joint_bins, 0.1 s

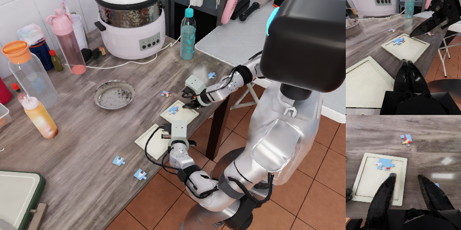R joints -38 -55 62 -19 98 9 -69, 307 -136 27, 67 -11 -73, -14 -99 2, 43. L joints -25 28 -49 21 -27 -9 -26, 286 -10 12, 41 -84 -36, -90 -44 0, 0. Camera 57 466 741, 30 -56 -78, -88 -47 0

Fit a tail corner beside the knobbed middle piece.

154 100 121 123 110 117 164 144 128 128 128 127 128 128 128 0
